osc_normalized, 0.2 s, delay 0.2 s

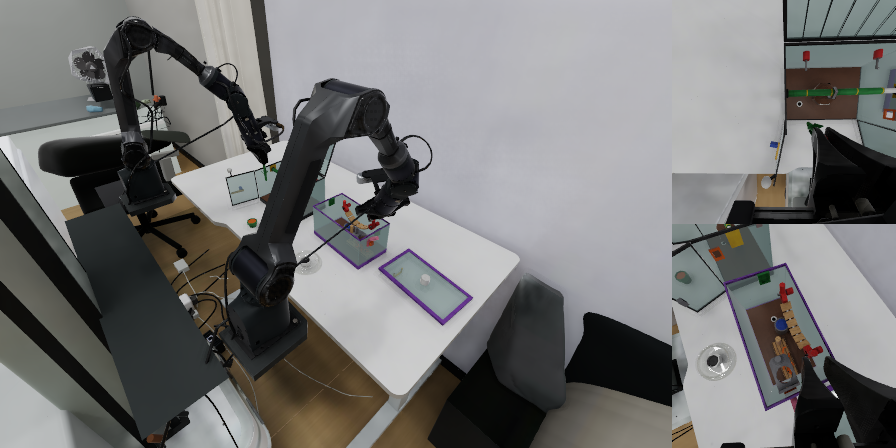R 413 -194 140, 23 50 -84, 91 -42 0, 21. L 340 236 179, 27 0 -96, 0 -100 0, 8. Camera -149 -625 653, 55 57 -61, 72 -69 0

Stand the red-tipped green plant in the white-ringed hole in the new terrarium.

[0.000, 0.000, 0.000, -0.002, 0.003, -0.001, 0.59, 0.007, 0.000, -0.070, -0.004, -0.001, 0.009, 1.00]
